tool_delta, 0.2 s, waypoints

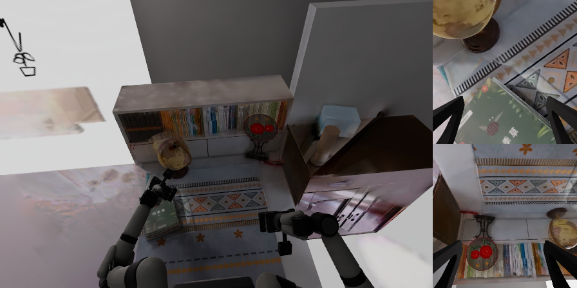R 193 824 404, -11 83 55, -99 -4 -13, 89. L -279 990 662, 16 74 65, 86 23 -46, 89. Camera 1204, -2 71 70, 100 3 0

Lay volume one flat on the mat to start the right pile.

R500500500500500500499 L457465514507500469500
